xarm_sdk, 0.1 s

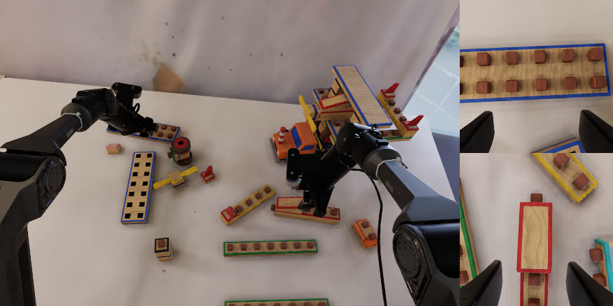R 386 -162 91, -1 26 -97, 100 -2 -2, 49. L 553 302 78, 46 -6 -89, -14 -99 -1, 69. Camera 2 -36 733, 60 8 -79, 13 -99 0
right.set_servo_cartesian([385.6, -161.7, 91.4, -178.8, -14.9, 88.6])
right.set_gripper_position(414)
left.set_servo_cartesian([552.6, 301.7, 77.7, -179.6, -27.6, -8.0])
left.set_gripper_position(584)

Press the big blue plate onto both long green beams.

right.set_servo_cartesian([385.6, -161.8, 91.5, -178.8, -14.9, 88.6])
right.set_gripper_position(422)
left.set_servo_cartesian([565.0, 307.6, 77.5, -180.0, -29.3, -6.3])
left.set_gripper_position(591)
